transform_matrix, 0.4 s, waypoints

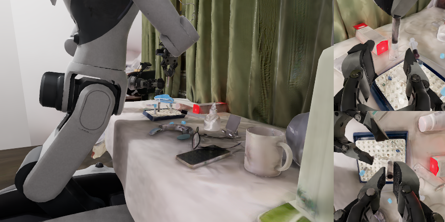R 308 117 217, 1 38 -92, 100 -5 -1, 10. L 282 144 167, 79 -62 -1, -62 -79 1, 38. Camera -143 -942 259, 38 90 -21, 92 -39 0
right matrix: 0.046 0.999 0.009 0.308 0.923 -0.046 0.383 0.117 0.383 -0.010 -0.924 0.217; gripper: 0.010
left matrix: 0.016 -0.617 0.787 0.282 0.000 -0.787 -0.617 0.144 1.000 0.010 -0.013 0.167; gripper: 0.038

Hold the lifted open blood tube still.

right matrix: 0.041 0.999 0.014 0.309 0.922 -0.043 0.385 0.117 0.385 -0.003 -0.923 0.219; gripper: 0.000
left matrix: 0.021 -0.609 0.793 0.306 0.017 -0.793 -0.609 0.119 1.000 0.026 -0.006 0.169
